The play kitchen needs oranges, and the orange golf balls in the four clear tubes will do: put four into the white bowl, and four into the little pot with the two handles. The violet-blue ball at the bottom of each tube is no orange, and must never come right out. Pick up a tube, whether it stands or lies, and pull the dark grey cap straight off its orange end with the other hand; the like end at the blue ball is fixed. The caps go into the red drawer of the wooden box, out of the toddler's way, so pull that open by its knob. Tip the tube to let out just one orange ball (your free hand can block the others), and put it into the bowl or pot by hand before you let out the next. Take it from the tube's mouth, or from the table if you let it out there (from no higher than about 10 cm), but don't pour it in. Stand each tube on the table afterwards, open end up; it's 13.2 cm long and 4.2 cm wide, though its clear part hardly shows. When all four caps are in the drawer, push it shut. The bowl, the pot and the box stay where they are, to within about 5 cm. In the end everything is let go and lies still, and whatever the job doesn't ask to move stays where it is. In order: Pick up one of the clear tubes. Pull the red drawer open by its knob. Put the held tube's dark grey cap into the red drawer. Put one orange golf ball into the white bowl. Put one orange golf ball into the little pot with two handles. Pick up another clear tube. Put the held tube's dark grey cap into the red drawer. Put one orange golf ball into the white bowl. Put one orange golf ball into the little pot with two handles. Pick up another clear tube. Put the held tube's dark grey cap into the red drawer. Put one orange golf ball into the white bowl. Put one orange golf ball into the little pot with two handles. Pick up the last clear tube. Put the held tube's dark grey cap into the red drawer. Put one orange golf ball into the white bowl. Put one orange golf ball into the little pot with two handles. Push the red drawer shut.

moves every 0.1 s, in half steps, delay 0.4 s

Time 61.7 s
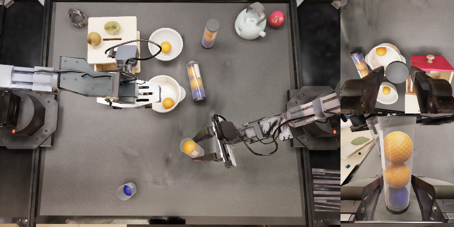C580 R518711258409532473519474406041 L479691292511599512401511501044

R501500510482506497490 L464520540502498506490
R501500512482506499490 L464524538500498506490
R501500510478508497490 L458532541500500508490
R501500510472508498490 L451540553500496508490
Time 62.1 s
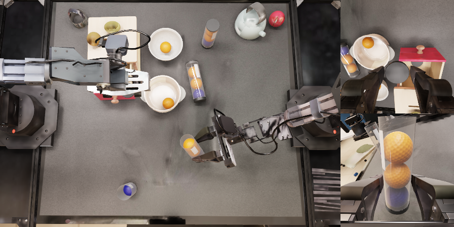C580 R518711257408529472515460410041 L471694301507599513400507500044

R503500510480506499490 L466530538500498506490
R501500510478508499490 L476542527500500504490
R501500510470510498490 L477560521500500506490
R503502510474508498490 L481556517
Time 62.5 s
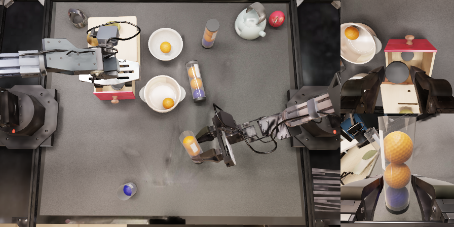C580 R518711258408526471512448416041 L463699309502599514400503498044

R503500510472510498490 L489566513
R501500510464512496490 L496576504
R502500508458512494490 L498572498
R502500506458512496490 L500558498
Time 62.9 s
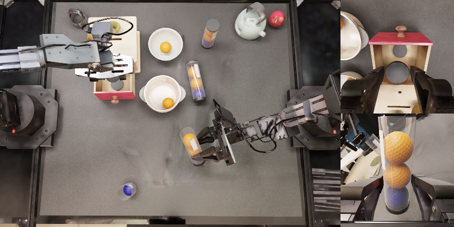C580 R518711258407522471508434425041 L459707313500599514400501495044

R502498506458512496490 L500548498
R504500502460510496490 L498544500
R506500500460510496490 L498530498
R504498500458510498490 L498518498
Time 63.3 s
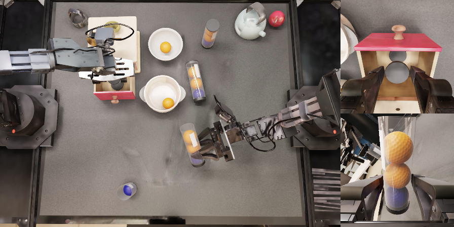C580 R517711259405517473501418443041 L459717314500599514400500497044

R506500500460510498490 L498510498
R504498502462508498490 L498510498
R504500500478504497490 L498510498500500502514
R504500502492502498490 L496508498500500502506
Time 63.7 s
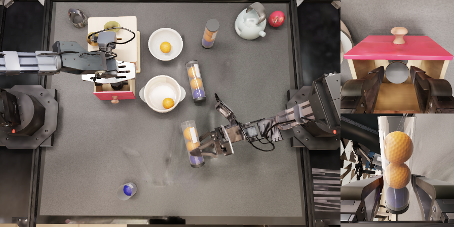C580 R517711259404512475496405468041 L459722314500599514400501497044

L498506498
hold
hold
hold
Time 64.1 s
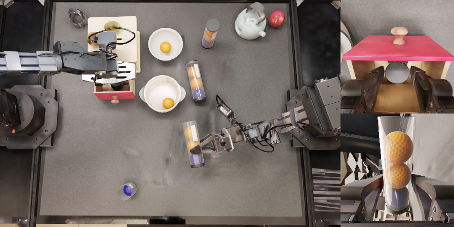C580 R518711259403509477494401485041 L459722314500599514400500497052

hold
L500490500
L500480498
L502462500
L506448500
L510438499
L510442501
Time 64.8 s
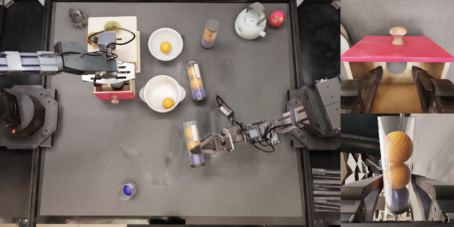C580 R518711259403510477494401485041 L458722314498599514400498496050

L510448499
L512456499
L510462499
L510470499
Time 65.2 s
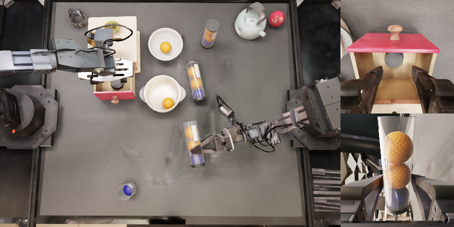C580 R518711259403510477494401485041 L457715314497599514400498495050

L510472499500502496486
L510474501500504496486
L510474499500502496492
L510476501
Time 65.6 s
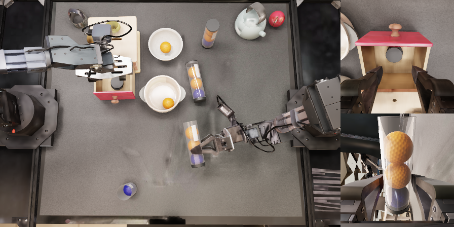C580 R518711259403510477494401485041 L457710314497599514400498495050

L510474501
L508476502
L510480501
L510484501
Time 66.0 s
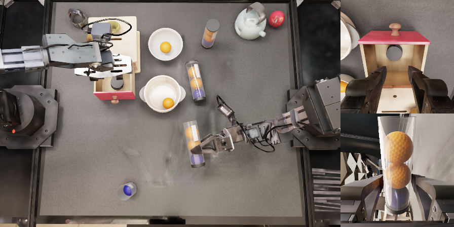C580 R518711259403510477494401485041 L457708314497599513400497496036

L508486500
L510486499502504494500
L508488500
L506490500
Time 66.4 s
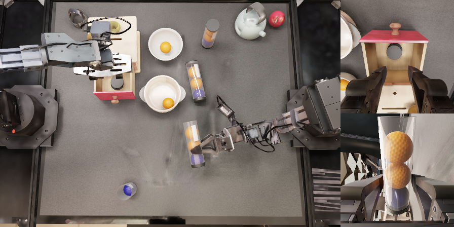C580 R518711259403510477494401485041 L458707314497599513400497495036

L506492500
hold
hold
hold
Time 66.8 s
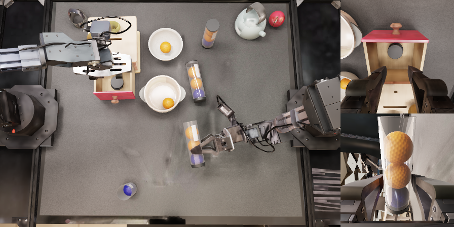C580 R518711259403510477494401485041 L458705314499599514400499497036

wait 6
L516496495496498498500
L533492488494498494500
L555496479492498492500
L568502472487498491500
L576506469487496489500
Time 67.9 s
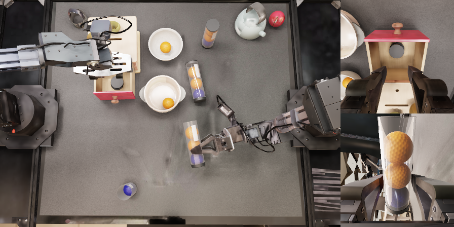C580 R518711259403510477494401485041 L459704314500599514400501497036

L578510471485494487500
L578516471485494489500
L580518471485492489500
L555514479490494493500
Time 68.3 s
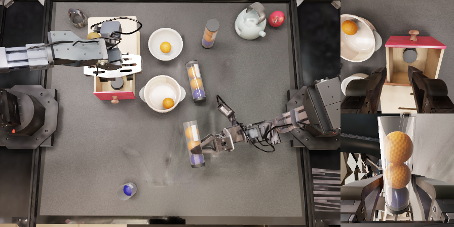C580 R518711259403510477494401485041 L470703310507599508400507496036

L553516479489494491500
L563520476485494491500
L576522471483494489500
L553516477490496493500
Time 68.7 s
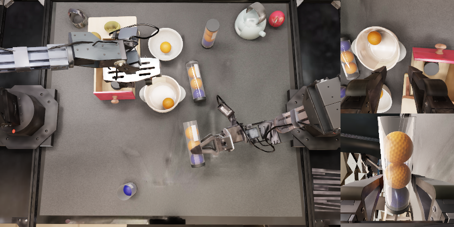C580 R518711259403510477494401485041 L483705305514599501401514493036

L553516475490496493500
L562518470487496491500
L572524466483496489500
L551516475488498493500
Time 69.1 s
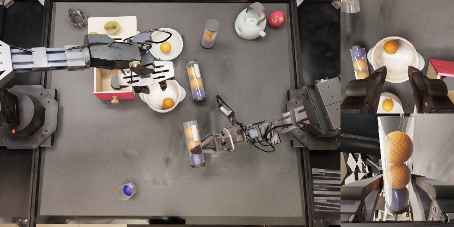C580 R518711259403510477494401485041 L494708302519598494402519489036

L550514469488500493500
L558514461488500493500
L565514454487502491500
L553508447490504495500
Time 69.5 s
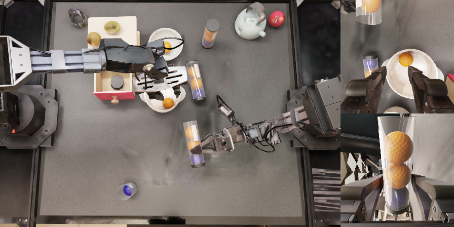C580 R518711259403510477494401485041 L504711297525596487404523486036

L539500448492504494500
L523494451
L511490455
R500488498484502497490 L506492474
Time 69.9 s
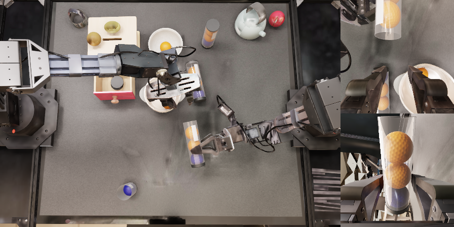C580 R518711259403510477494401485041 L514713290529594481405526485036

R498476498467504492490 L503494486
R498468498457504490490
R500468496457502488490
R502470498457502486490
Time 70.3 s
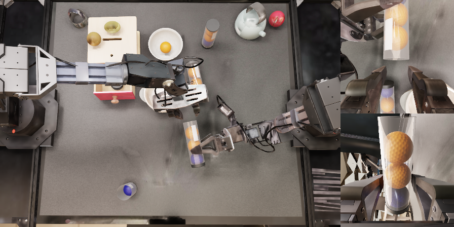C580 R518710260403509478493401488041 L517712283529593478405527487036

R500470500455502489490 L502498502
R500482500471500492490
R500494500490500497490
hold
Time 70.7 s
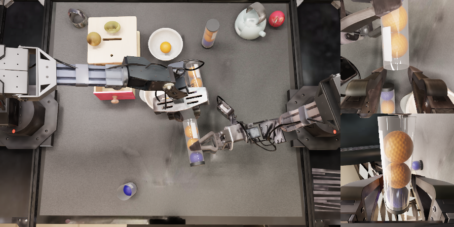C580 R517704260403509479487402515041 L517712282529593478405527487036

R500502504
hold
hold
hold
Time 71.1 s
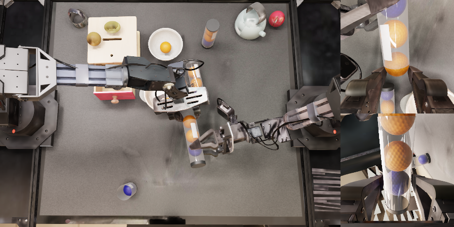C580 R517702259403509477485405527041 L517712282529593478405527486036

hold
R502504502 L500498500500500500464
R500502504 L500498502500500500464
L498500502500500500465
L498498502500500500465
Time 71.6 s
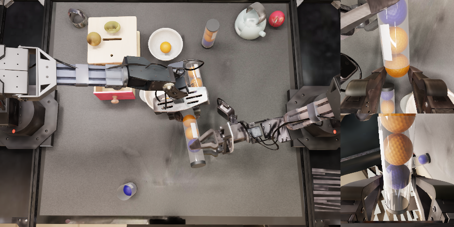C580 R517702259403509477485405527041 L517712282530593478405527486036

L500498500500500500465
L498500506
L497502516
R500512498514500503490 L497500522
R504526494533498508490 L495502522
R504532492539496510490 L495502516
R503530490535494508490 L495504510
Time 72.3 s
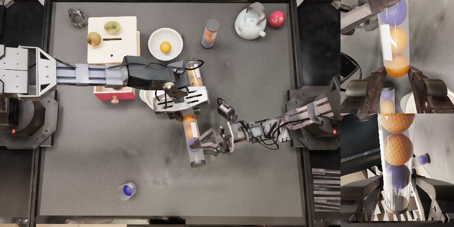C580 R517702260403509478485405527041 L517712283530593478405527485036

R505528488530494506490 L494502506
R501518490520496503490 L496502504
R501514490516496503490 L496502504
R501514490516496503490 L494504504
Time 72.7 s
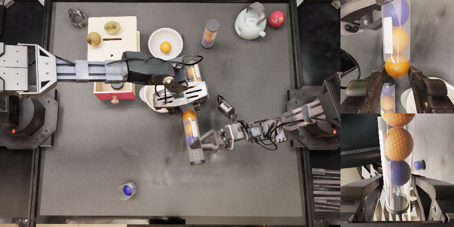C580 R517705261403509479489401508041 L517712286530593478405527485036

R501516490516496503490 L494504506
R501516490516496505490 L494504504
R499516490516496505490 L496504504
R499512490516496503490 L496502502
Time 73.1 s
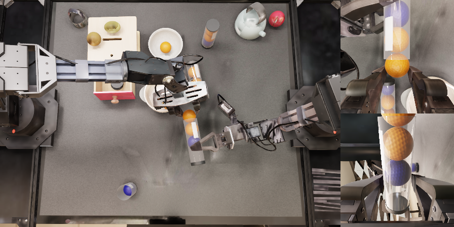C580 R518708261403509479491400497041 L517712286530593478405527485036

R497508490510496503490
R497504490504498502490
R498502492
R497502490
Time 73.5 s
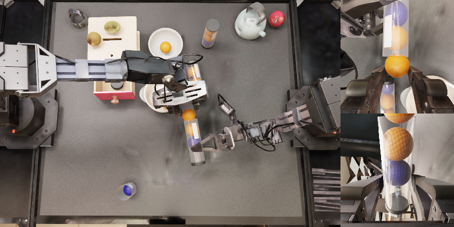C580 R518710261403509479493401488041 L516713287530593478405527485036

R497500490
R497502490
R498500492
R498500492
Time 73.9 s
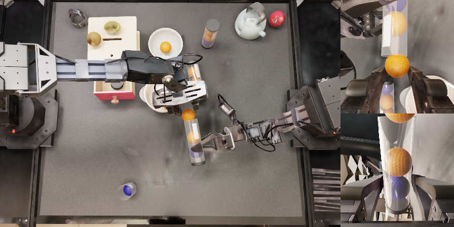C580 R518711261403510479493401486041 L516713287529593478405527485036

R500500496
hold
hold
hold
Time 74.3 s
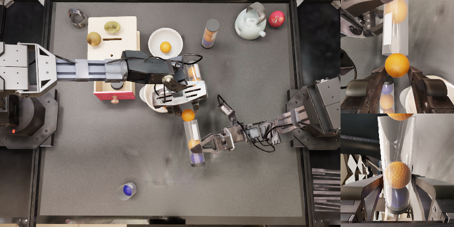C580 R518711260403509478494401486041 L516713287529593478405527485036

hold
L497498516504500502490
L494498534504498504490
L489494559506494508490
L489488579508492508490
L489488579508492508490
L489488579508492508490
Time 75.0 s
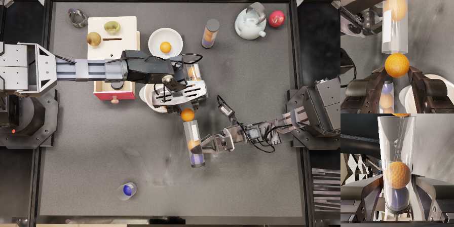C580 R518711260403509478494401485041 L515713288528594479404525486036

L487488579509492510490
L485486579509492512490
L483490583507492512490
L483496585507492514490
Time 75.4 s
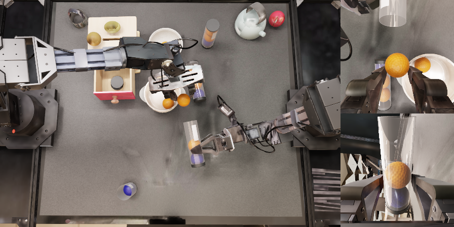C580 R518711260403509478494401485041 L512712300524596484404521484036

L481502583505494514490
L481506583505494514490
L481506581505494514490
L481506581505494514490
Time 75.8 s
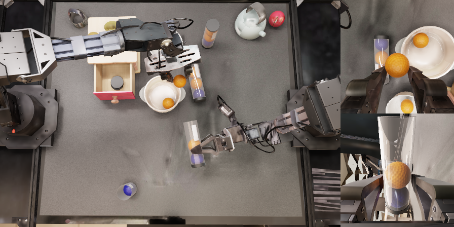C580 R518711259403509478494401485041 L508708316518598490403515480036

L479514581505496516490
L479520581505496516490
L479524581503496516490
L489538555503496512490
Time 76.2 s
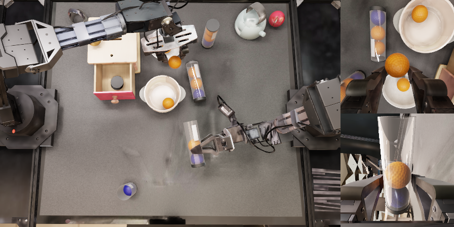C580 R518711259403509478494401485041 L504708330511599494403509477036

L498554528503498510490
L506560502
L511560487
L509554483
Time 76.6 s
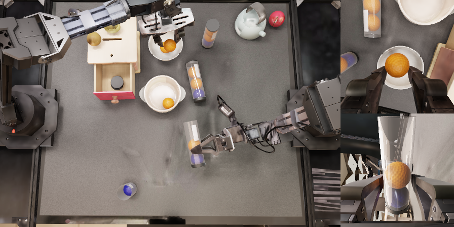C580 R518711259403509478494401485041 L500710343502600496403501475036

L505550486
L503536490
L502526492
L500518492498498504514
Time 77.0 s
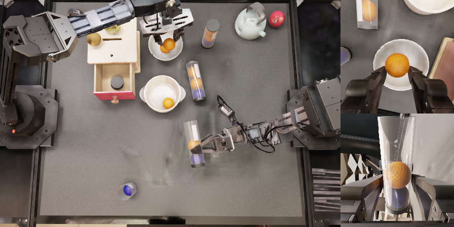C580 R518711259403509478494401485041 L501718344501600497403501475036

L502516492498498502510
L502516492498498502508
L502516492
L500514492
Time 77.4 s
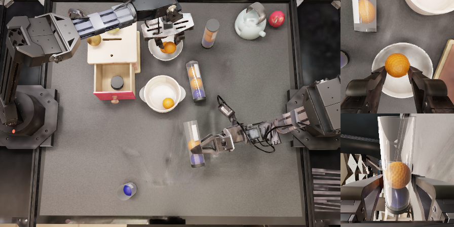C580 R518711259403509478494401485041 L501721344501600497403501475037

L500506494
L500490498
L500472500
L497446512500500500491
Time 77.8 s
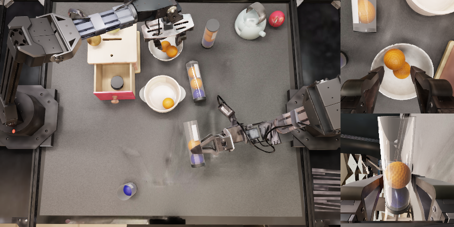C580 R518711259403509478494401485041 L501722343501600497403500474045

L495424524502500496491
L508438494501502490495
L518454463501502482500
L526472434499504480500
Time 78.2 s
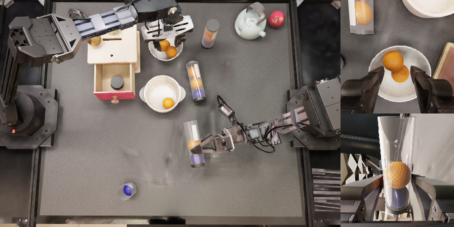C580 R518711259403509478494401485041 L500721342498600495403497475042

L521480449499504486500
L523482443499504486500
L520484439497502484500
L524484430497502482500
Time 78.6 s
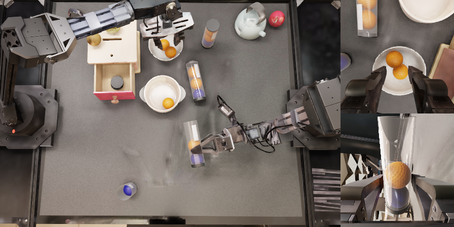C580 R518711259403509478494401485041 L502715338504600494403503475037

L519484447499504488500
L521484445497504488500
L522486439495504486500
L526486426495504482500
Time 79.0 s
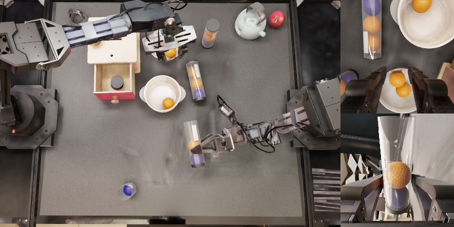C580 R518711259403509478494401485041 L505716327511599492403509477037

L519484447497504486500
L519484443495504486500
L520484439493504486500
L524484428493504484500
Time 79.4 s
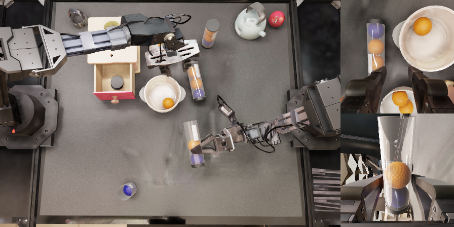C580 R518711259403509478494401485041 L509716316516598489403514479037

L519484447495504488500
L519482445495506488500
L517482443493506488500
L519480441493506488500
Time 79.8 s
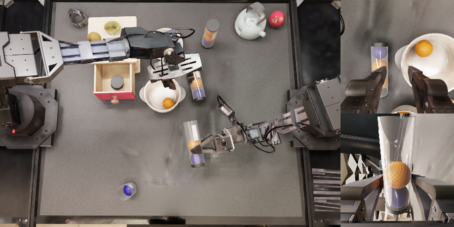C580 R518711259403509478494401485041 L512716305522596485404519481037

L515480447495506490500
L512480457498504492500
L508478469500502492500
L506478474500502494500
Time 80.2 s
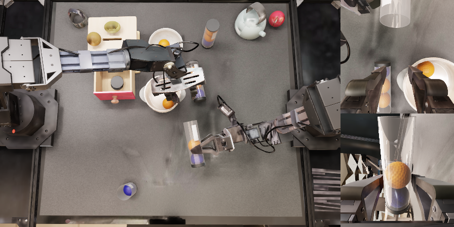C580 R518711259403509478494401485041 L515716294526595481404523483037

L507478478498502494500
L505480486
L505480488
L505480490
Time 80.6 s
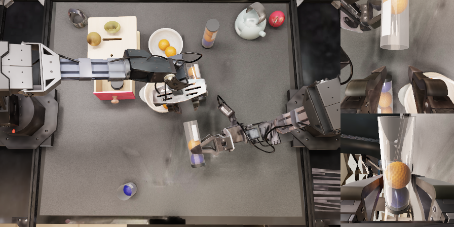C580 R518711259403509478494401485041 L516715288527594479404525485037

L505482488
L507478488
L507478490
L505478490
